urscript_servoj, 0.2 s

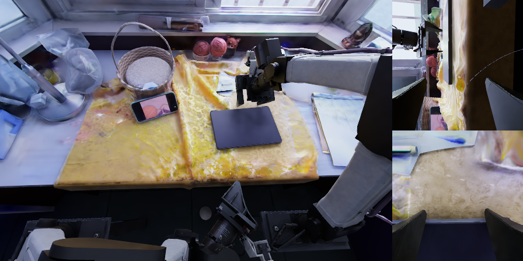R joints 11 117 78 -26 1 6, 431 -243 23, 41 7 -91, 10 -99 -3, 83. L joints -97 136 56 64 -51 69, 100 -144 28, 70 -69 -17, -23 1 -97, 83. Camera 49 -12 549, 45 -3 -89, -3 -100 2
servoj([0.1990, 2.0503, 1.3696, -0.4609, 0.0183, 0.1022]) # right
rq_move(13) # right
servoj([-1.6865, 2.3793, 0.9838, 1.1212, -0.8858, 1.2003]) # left
rq_move(13) # left

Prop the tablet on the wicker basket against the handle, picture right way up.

servoj([0.2043, 2.0403, 1.3388, -0.4436, 0.0243, 0.0960]) # right
rq_move(15) # right
servoj([-1.6601, 2.3888, 0.9536, 1.1279, -0.8817, 1.2234]) # left
